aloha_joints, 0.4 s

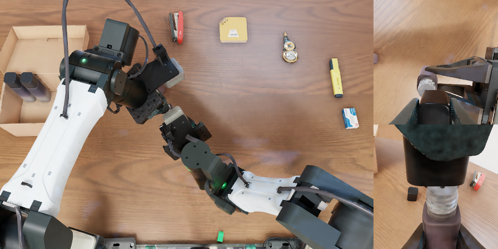R joints 57 102 34 50 27 -6, 309 66 126, 86 44 -26, 50 -83 23, 23. L joints -18 92 83 -65 25 34, 307 87 200, 13 -47 -87, -82 -54 17, 26. Camera 22 30 886, 33 0 -95, 0 -100 0
[-0.320, 1.610, 1.445, -1.131, 0.443, 0.600, 0.29, 0.991, 1.775, 0.602, 0.866, 0.475, -0.097, 0.26]

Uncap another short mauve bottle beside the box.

[-0.212, 1.670, 1.578, -1.227, 0.418, 0.712, 0.00, 0.994, 1.955, 0.644, 1.028, 0.539, -0.036, 0.00]
